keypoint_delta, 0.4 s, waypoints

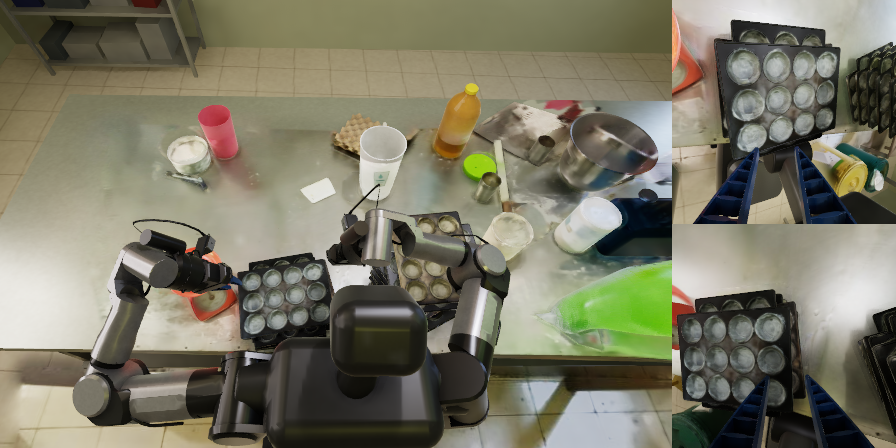R 32 976 457, -29 93 22, 95 26 17, 35. L -263 955 377, 42 88 21, 88 -45 14, 32. Camera 1243, 2 85 52, 100 -2 0

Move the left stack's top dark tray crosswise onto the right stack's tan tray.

R471628485496501493505503495 L467651503506496502499502498
